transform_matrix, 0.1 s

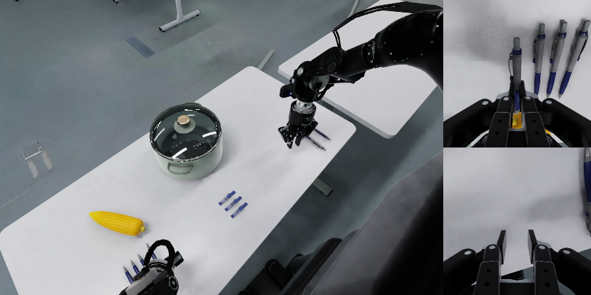R 361 -276 65, -14 6 -99, -35 -94 -1, 30. L 331 297 45, 34 -1 -94, 5 100 0, 8. Camera 166 219 725, 43 -36 -83, -64 -77 0
right matrix: 0.925 -0.352 -0.143 0.361 -0.347 -0.936 0.061 -0.276 -0.155 -0.007 -0.988 0.065; gripper: 0.030
left matrix: -0.938 0.046 0.344 0.331 0.044 0.999 -0.014 0.297 -0.344 0.002 -0.939 0.045; gripper: 0.008

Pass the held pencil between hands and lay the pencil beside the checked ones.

right matrix: 0.980 -0.164 -0.115 0.374 -0.163 -0.986 0.022 -0.331 -0.117 -0.003 -0.993 0.059
left matrix: -0.939 -0.018 0.343 0.331 -0.016 1.000 0.008 0.306 -0.343 0.002 -0.939 0.021; gripper: 0.000
